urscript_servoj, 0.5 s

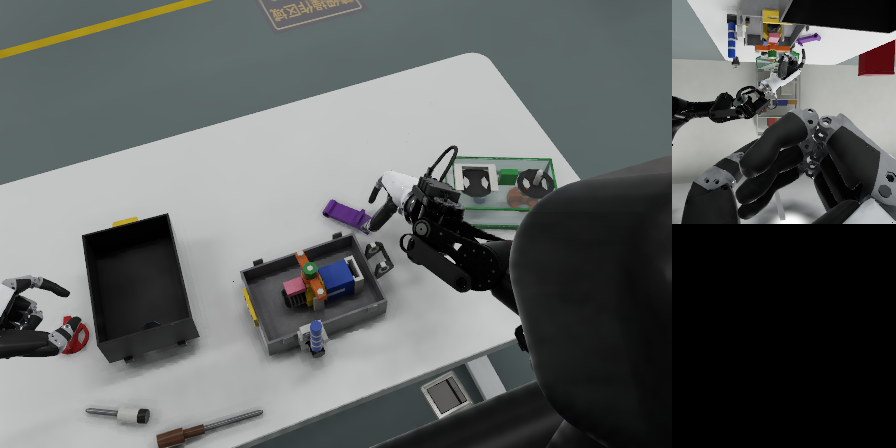R joints 37 10 72 50 -125 13 -44, 551 -134 36, 45 64 -62, 81 -59 -2, 50, tips -68 107 189, -74 178 204, -73 119 151, -92 124 140, -112 129 130. L joints -8 42 -91 -78 76 -38 0, 439 322 243, 14 -95 -28, 99 15 0, 34, tips 49 111 185, 52 182 195, 53 126 143, 74 131 135, 94 134 126. Camera -26 173 968, 51 -22 -83, -39 -92 0
servoj([0.6480, 0.1818, 1.2576, 0.8737, -2.1817, 0.2230, -0.7685]) # right
rq_move(115) # right
set_thumb([-0.068, 0.107, 0.189]) # right
set_index([-0.074, 0.178, 0.204]) # right
set_middle([-0.073, 0.119, 0.151]) # right
set_ring([-0.092, 0.124, 0.140]) # right
set_little([-0.112, 0.129, 0.130]) # right
servoj([-0.1409, 0.7320, -1.5894, -1.3601, 1.3201, -0.6586, -0.0035]) # left
rq_move(159) # left
set_thumb([0.049, 0.111, 0.185]) # left
set_index([0.052, 0.182, 0.195]) # left
set_middle([0.053, 0.126, 0.143]) # left
set_ring([0.074, 0.131, 0.135]) # left
set_little([0.094, 0.134, 0.126]) # left

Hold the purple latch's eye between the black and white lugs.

servoj([0.6708, 0.1906, 1.2342, 0.7973, -2.1698, 0.1746, -0.7359]) # right
rq_move(102) # right
set_thumb([-0.068, 0.107, 0.188]) # right
servoj([-0.1409, 0.7345, -1.5836, -1.3601, 1.3156, -0.6537, -0.0045]) # left
rq_move(143) # left
set_index([0.052, 0.181, 0.195]) # left
